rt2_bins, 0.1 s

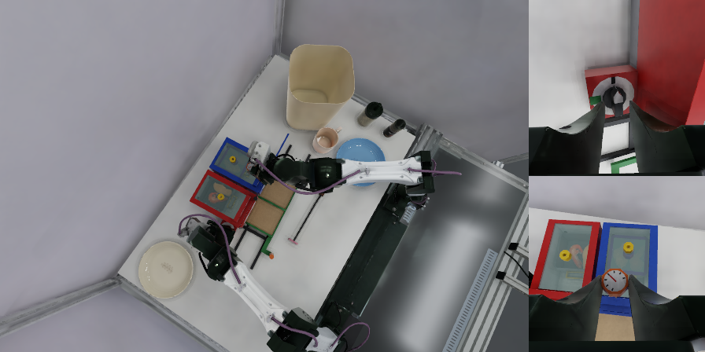R 530 -23 237, 89 18 -42, 19 -98 -4, 29. L 512 205 55, 42 -22 -88, 7 -96 27, 29. Camera 405 95 986, 10 -15 -98, -84 -54 0

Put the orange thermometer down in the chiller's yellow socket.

0 135 127 128 128 124 129 255 128 128 128 128 128 128 173
